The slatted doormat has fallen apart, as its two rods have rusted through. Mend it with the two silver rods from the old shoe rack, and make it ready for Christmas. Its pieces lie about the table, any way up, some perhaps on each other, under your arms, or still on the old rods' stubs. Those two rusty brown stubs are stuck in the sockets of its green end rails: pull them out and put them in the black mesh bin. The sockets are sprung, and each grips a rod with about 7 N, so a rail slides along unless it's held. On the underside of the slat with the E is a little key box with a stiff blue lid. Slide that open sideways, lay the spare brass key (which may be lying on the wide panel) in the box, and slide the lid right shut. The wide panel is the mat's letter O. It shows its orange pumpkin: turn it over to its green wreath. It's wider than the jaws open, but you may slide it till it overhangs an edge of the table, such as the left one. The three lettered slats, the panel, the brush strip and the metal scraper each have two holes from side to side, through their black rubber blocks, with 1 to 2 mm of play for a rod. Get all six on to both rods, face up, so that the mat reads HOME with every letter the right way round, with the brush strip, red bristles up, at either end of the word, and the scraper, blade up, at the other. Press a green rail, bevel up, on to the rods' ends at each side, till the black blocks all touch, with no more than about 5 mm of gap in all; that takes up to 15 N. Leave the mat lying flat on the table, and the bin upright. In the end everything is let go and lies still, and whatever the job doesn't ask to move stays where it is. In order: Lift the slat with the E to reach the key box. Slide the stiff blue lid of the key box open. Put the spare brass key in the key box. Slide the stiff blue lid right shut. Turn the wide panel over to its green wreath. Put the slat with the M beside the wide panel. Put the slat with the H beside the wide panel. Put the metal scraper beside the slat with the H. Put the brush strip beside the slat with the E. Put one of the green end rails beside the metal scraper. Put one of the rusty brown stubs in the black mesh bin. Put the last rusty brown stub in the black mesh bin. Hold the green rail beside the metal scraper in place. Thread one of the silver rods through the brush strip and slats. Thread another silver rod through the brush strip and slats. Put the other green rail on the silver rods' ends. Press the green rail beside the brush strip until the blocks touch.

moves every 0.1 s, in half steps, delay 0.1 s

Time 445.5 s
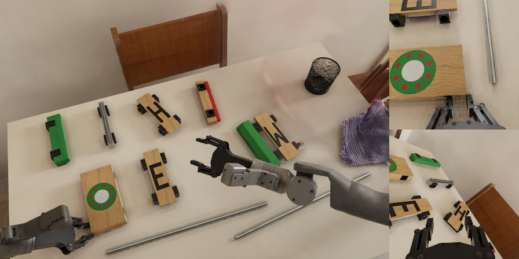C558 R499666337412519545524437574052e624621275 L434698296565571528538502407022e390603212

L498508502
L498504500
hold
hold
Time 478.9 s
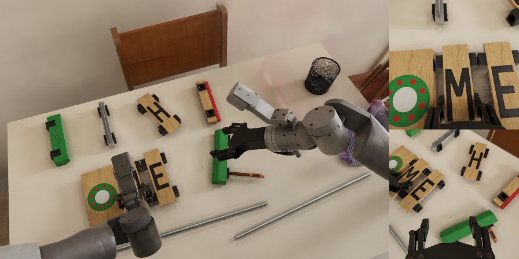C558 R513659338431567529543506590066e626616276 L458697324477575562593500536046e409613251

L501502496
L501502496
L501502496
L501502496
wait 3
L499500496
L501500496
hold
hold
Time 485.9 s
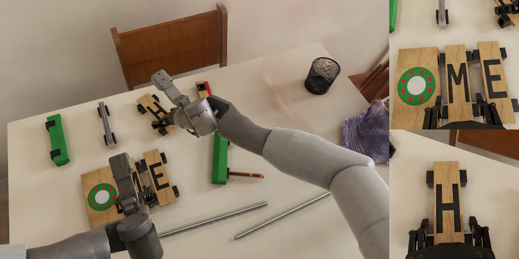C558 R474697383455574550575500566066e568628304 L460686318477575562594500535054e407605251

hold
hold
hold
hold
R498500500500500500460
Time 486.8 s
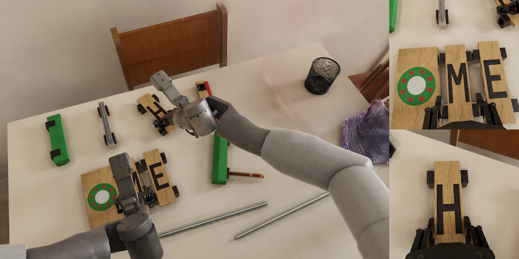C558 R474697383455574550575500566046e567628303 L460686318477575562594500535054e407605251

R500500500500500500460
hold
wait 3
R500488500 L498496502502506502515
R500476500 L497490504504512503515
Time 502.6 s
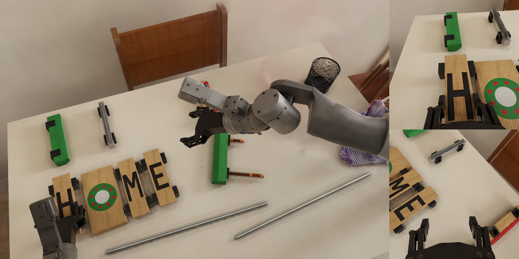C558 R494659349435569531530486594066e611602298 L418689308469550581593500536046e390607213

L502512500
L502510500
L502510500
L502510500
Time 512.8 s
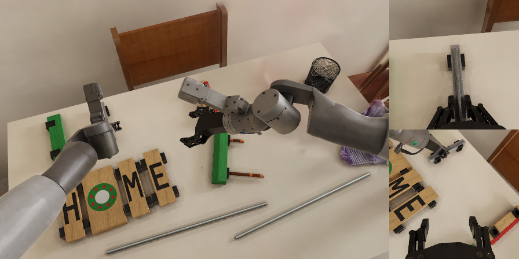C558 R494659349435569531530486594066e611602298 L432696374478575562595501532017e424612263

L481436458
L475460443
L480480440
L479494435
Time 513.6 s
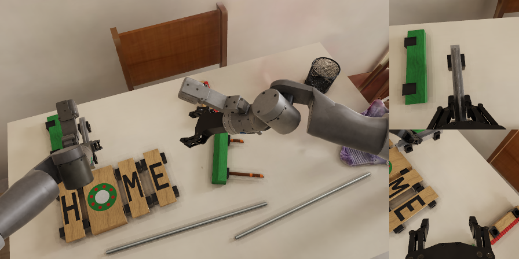C558 R494659349435569531530486594066e611602298 L423686351477575562594501533017e403605246

L475494435
L475494435
L475494435502498498490
L475492435
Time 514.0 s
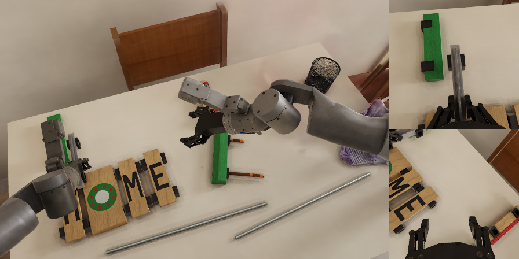C558 R494659349435569531530486594066e611602298 L418686337477575562594501534017e396603234

L475494435
L477494435
L477494435
L477494435500498500490
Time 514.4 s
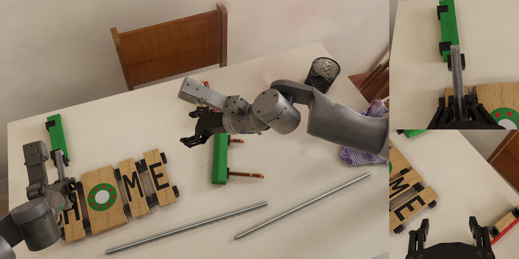C558 R494659349435569531530486594066e611602298 L413686323477575562594500534017e391601221

L477494435
L477494435
L478494439
L482506450
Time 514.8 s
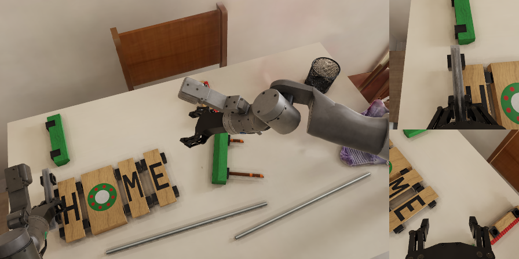C558 R494659349435569531530486594066e611602298 L407685309476575562594501535017e389599207

L486518463
L494514479
L499514494
L502516502
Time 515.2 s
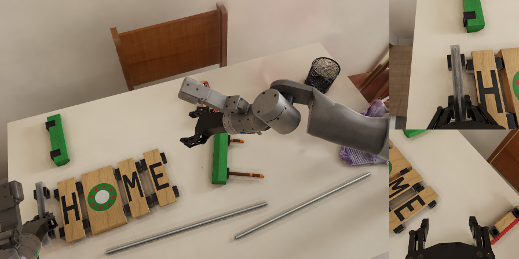C558 R494659349435569531530486594066e611602298 L405688302476575561594501535017e389599200

L502522500
L500522502
L502520502
L500516502
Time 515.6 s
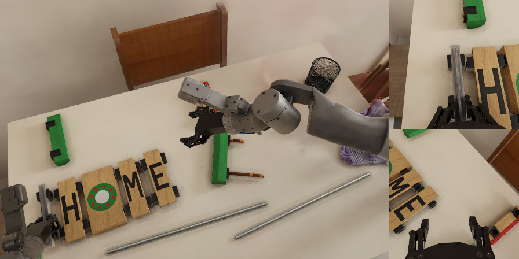C558 R494659349435569531530486594066e611602298 L405693302476575562594501535017e389600202

L502512502
L499512504
L501512504
L499512504
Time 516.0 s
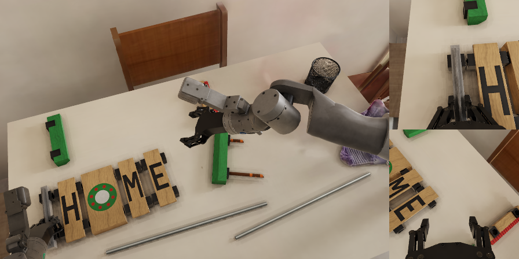C558 R494659349435569531530486594066e611602298 L405696302476575562594501535017e389601204

L499508504
hold
hold
hold
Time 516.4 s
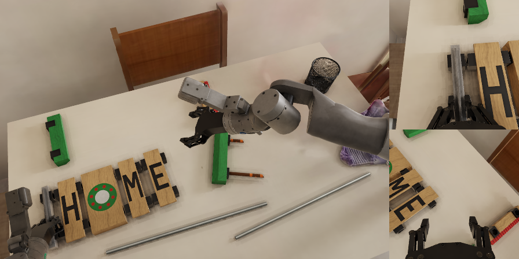C558 R494659349435569531530486594066e611602298 L405697303476575562594501535017e389602205

hold
L502500500502498500514
L502500500502498500514
L502500498500500500512
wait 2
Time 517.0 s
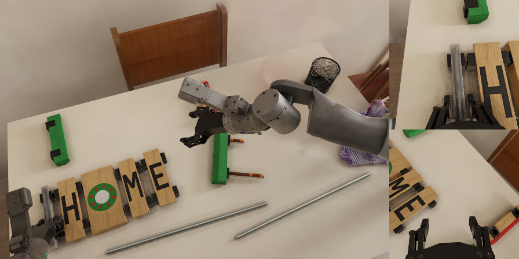C558 R494659349435569531530486594066e611602298 L405697303476574562593500536030e389602204

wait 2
L502478490
L506456479
L510442477
L512440480
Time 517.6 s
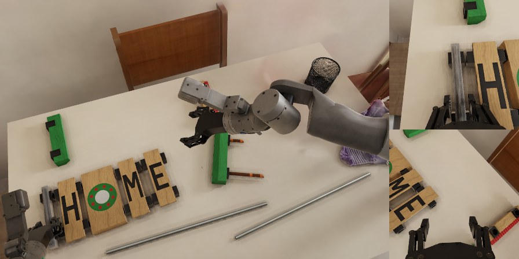C558 R494659349435569531530486594066e611602298 L406692300476575562593501536030e389600200

L506464489
L502488498
hold
hold
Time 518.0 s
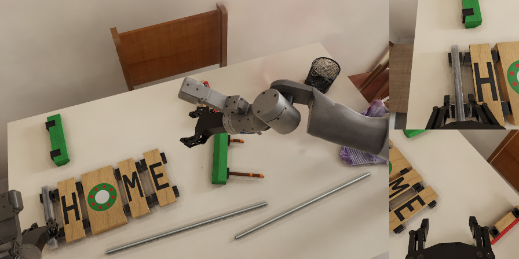C558 R494659349435569531530486594066e611602298 L407686298476574562593500536030e389598195

R501500508500504502500e500502500
R499500528499512504500e493504505
R498502559497524506500e482508513
R500506583495534505500e470514519
R507514599493542505500e462518522
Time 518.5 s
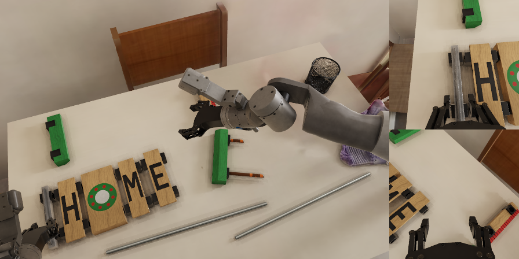C558 R494660357437568538542488590066e608603299 L407686297476574562593500536030e389598195

R517522604489548504500e457522523
R527532604487554502500e452524522
R535544593484556499500e448524521
R542554576480554497500e448524517
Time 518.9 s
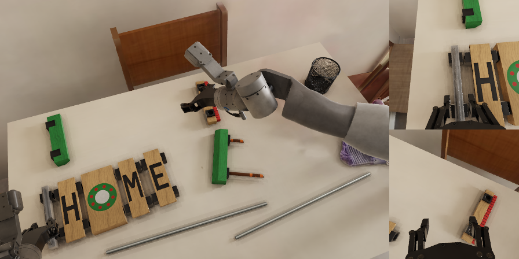C558 R498665378453571553572496569066e599608304 L407686298476574562593500536030e389598195

R547560559479552494500e449524516
R548562537479548492500e451524512
R543560520479542492500e456522509
R535552506479534492500e462518506
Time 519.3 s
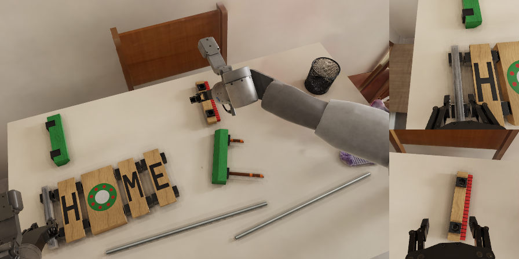C558 R508677389477581554592501538066e589612307 L407686298476574562593500536030e389598195

R527540499485524493500e471514503
R516524499490514496500e486508502
R508510499496506499500e494502501
hold
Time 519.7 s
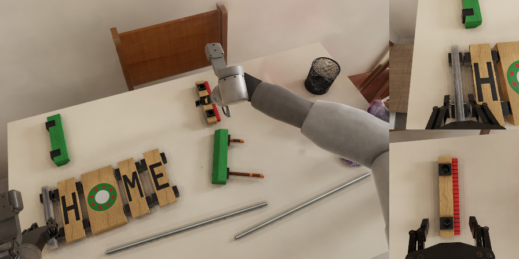C558 R513685388488587549597500524066e584615307 L407686298476574562593500536030e389598195

hold
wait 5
R499510506
R499522508
R499528508
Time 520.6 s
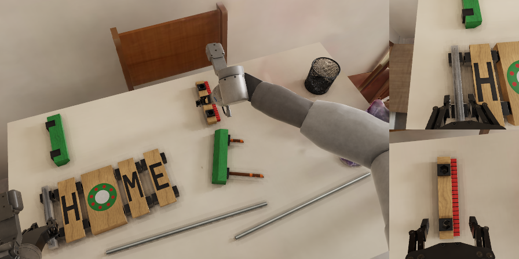C558 R513686389488586549597501523066e583615307 L407686298476574562593500536030e389598195

R499528506
R499524506
R499516504
R497514504
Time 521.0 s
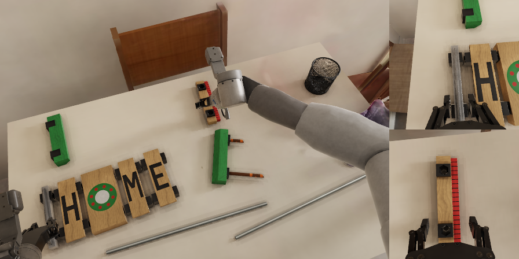C558 R513690391488586549597501523066e581616307 L407686298476574562593500536030e389598195

R497516506
R499520504
R499518504
R499516504
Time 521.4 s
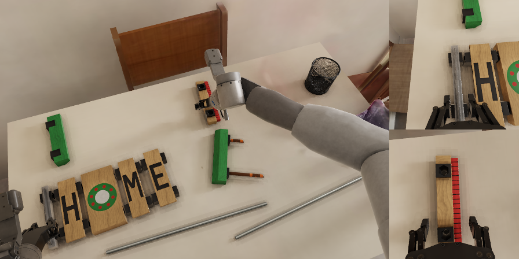C558 R512693391488586549597501523066e579617307 L407686298476574562593500536030e389598195

R499514504
R500512502
R500512502
R500508502
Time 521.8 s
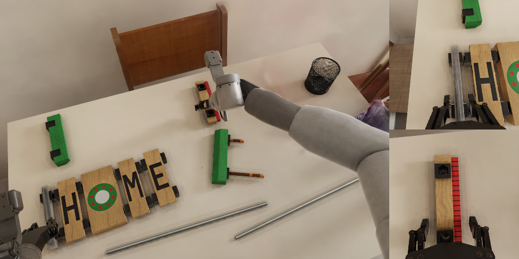C558 R512695392488586549597501523066e578618307 L407686298476574562593500536030e389598195

R500508502
R498510502
R498512502
R500512502
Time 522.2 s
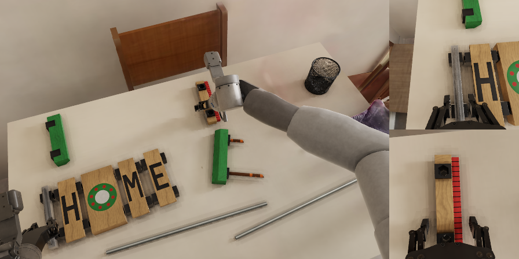C558 R512697393488586549597501523066e577618307 L407686298476574562593500536030e389598195

R500510502
R500512502
R500512502
R500512502
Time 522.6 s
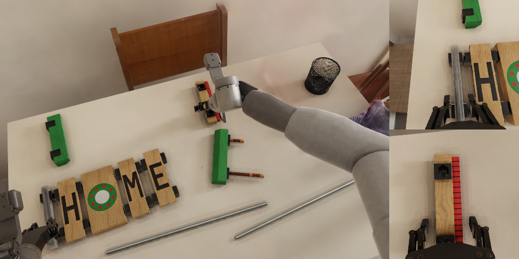C558 R512698393488586549597501523066e576619307 L407686298476574562593500536030e389598195

R500510502
R500506502
hold
hold
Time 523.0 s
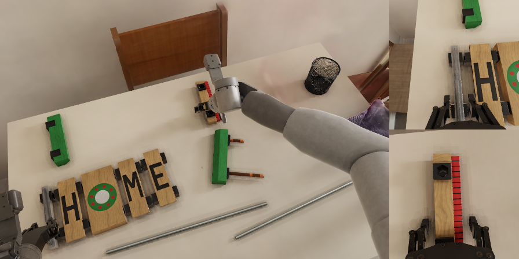C558 R512700394488587549597501523066e575619307 L407686298476574562593500536030e389598195

hold
R498502500500498500460
R498502500500498500460
R500502500500500500460
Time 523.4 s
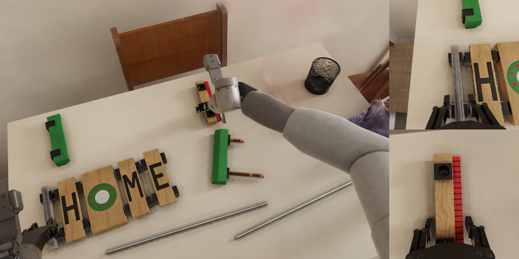C558 R512700394488586549597501524047e575619307 L407686298476574562593500536030e389598195

R500500500500500500461
R500500498500500500461
R500500498500500500461
hold
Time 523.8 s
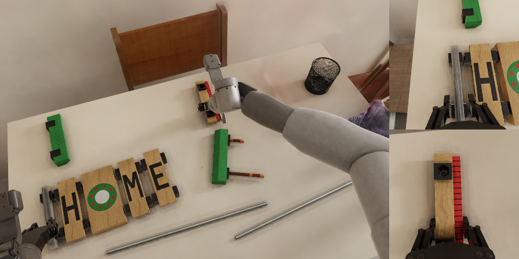C558 R512700394488586549597500524041e575619307 L407686298476574562593500536030e389598195

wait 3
R500488500 L504498503498502498510
R500476500 L507496507499504496510
R499468504 L508494512501504496506
R497464506 L508494510500504498500
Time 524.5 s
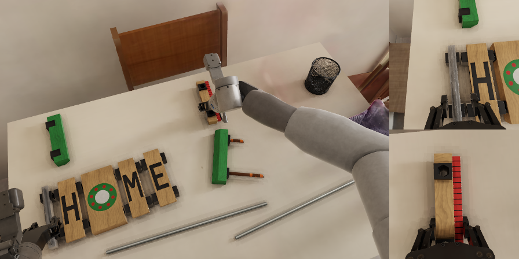C558 R512698393488587548597500524041e576618307 L409686298478575562594499534039e389598195

R497474504 L505496507
R500476500504496501490 L507496507501504496500
R505472497504492499490 L510496510499506494500
R509468497504490499490 L510492512499506496500
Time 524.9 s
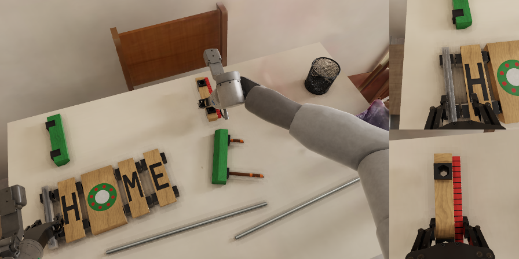C558 R512693393487586549597500525041e579617308 L411685300482576563595497531039e389598196

R509466497506490499490 L510492514501506496500
R509472497506490499490 L510492512501506496500
R508478491507486497490 L512492512499506494500
R510482488509480497490 L519490518499508492500
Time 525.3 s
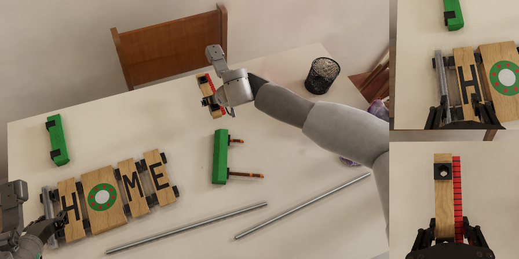C558 R514688392484585551594498533041e585615307 L414684302488577563596493527039e389598196

R513486486511478498490 L519488520499510492500
R512490492509486497490 L512492514499508496500
R504490490506486499490 L510492514501506496500
R498488489508480499490 L517490517499508492500
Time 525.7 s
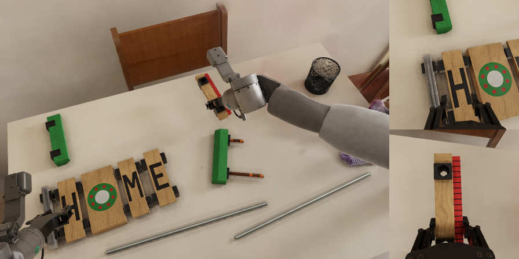C558 R516685389479582553589494544041e592613305 L417682305496578563597489521039e389597198

R502488488511480498490 L519490520499510492500
R499492492507486497490 L511490516501506496500
R495492491506486499490 L512492512499506496500
R493490491511482498490 L518490515499508494500
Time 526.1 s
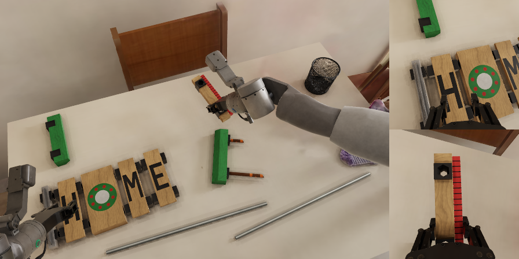C558 R516684387473579555583491555041e597611304 L421681307503579562598484515039e389597200

R496490489511480498490 L519488520499510492500
R495492491506486499490 L512492514499506494500
R495492493506486499490 L510492514501506496500
R490490490509480497490 L518492515499510494500
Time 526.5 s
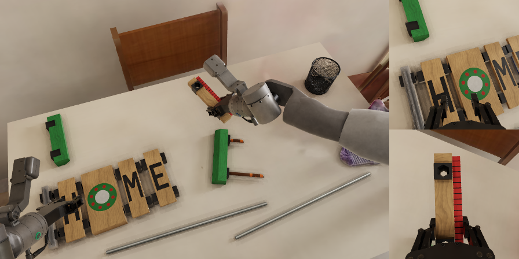C558 R515683384467576555576486564041e600609303 L425679310511579561597480510039e389597202

R492490488511478498490 L519490520499510492500
R493492493508486499490 L511492516501506494500
R495494491507486497490 L512492514499506496500
R490492488509480497490 L518490515499508494500
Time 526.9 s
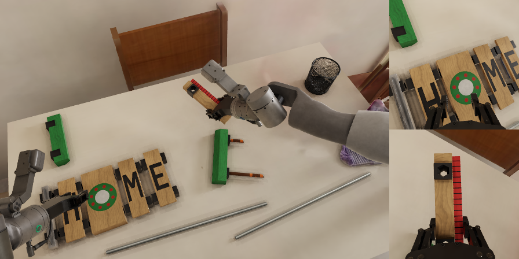C558 R513682382461574555566481572041e602608302 L429678313518579559597475504039e389596205

R492490488511480498490 L519488520499510492500
R495492493506488499490 L510494512499506496500
R493492493506486499490 L510492514501506496500
R492490490511480498490 L518490515499508492500
